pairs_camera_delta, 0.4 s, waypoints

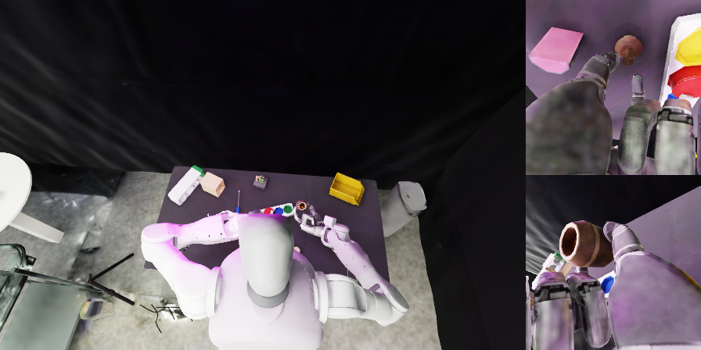R 192 151 1303, -31 -90 31, 95 -31 3, 44, tips -48 -70 200, -47 -128 201, -25 -78 97, -4 -80 91, 14 -85 82. L -10 275 1343, 2 50 87, 70 -63 35, 30, tips -43 82 193, -43 122 194, -22 83 95, -3 85 90, 15 90 78. Camera 1357, -1 -50 -87

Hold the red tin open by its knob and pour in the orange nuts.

R: position x=+0 y=+0 z=+0 rotation rx=+0.0 ry=+0.1 rz=+0.0 grip=-14 index index_x=+0 index_y=+0 index_z=+0 | L: position x=+33 y=-46 z=+8 rotation rx=-1.5 ry=-0.8 rz=-11.5 grip=+3 thumb thumb_x=+0 thumb_y=+0 thumb_z=+0 index index_x=+0 index_y=+0 index_z=+0
